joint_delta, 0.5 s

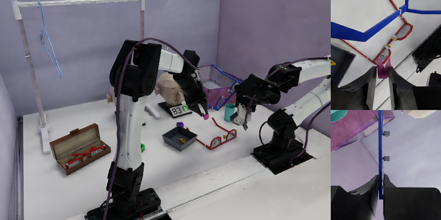R joints 76 38 30 -56 60 -84, 189 -235 210, 89 0 -45, 26 82 51, 4. L joints -55 104 82 -33 14 -33, 205 -90 144, 10 -60 -79, -48 -73 49, 19. Camera -466 417 610, 78 -39 -49, -45 -89 1

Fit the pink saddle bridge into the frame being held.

R500500500500500500496 L560581588695684343481
